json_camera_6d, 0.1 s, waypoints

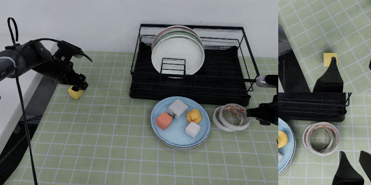R 346 63 611, 5 19 98, 100 2 -5, 29. L -205 -35 737, 25 26 93, 83 43 -34, 60. Camera 615, -4 -66 -75
{"right": {"position": [0.346, 0.063, 0.611], "rotation": [0.029, -0.982, 0.187, 0.998, 0.019, -0.053], "gripper": 0.029}, "left": {"position": [-0.205, -0.035, 0.737], "rotation": [0.491, -0.864, 0.108, 0.834, 0.431, -0.343], "gripper": 0.060}}

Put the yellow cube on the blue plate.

{"right": {"position": [0.345, 0.063, 0.611], "rotation": [0.029, -0.981, 0.190, 0.998, 0.019, -0.053], "gripper": 0.030}, "left": {"position": [-0.245, -0.020, 0.765], "rotation": [0.480, -0.868, 0.128, 0.831, 0.404, -0.383], "gripper": 0.060}}
